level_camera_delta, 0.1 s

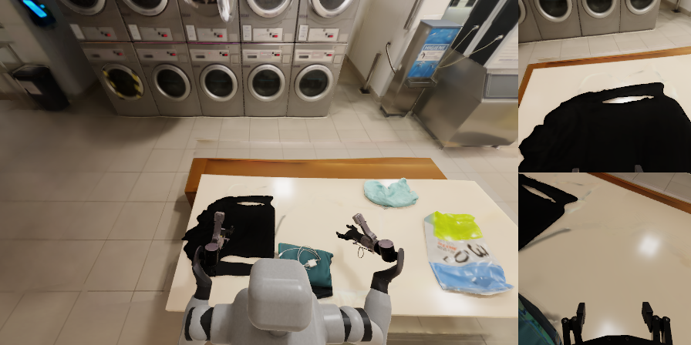R 468 1068 542, -39 60 70, 86 -5 51, 71. L -184 1072 559, 9 56 82, 99 2 -12, 71. Camera 1289, 0 74 67, 100 0 0

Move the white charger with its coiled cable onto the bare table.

R473506474494473490494
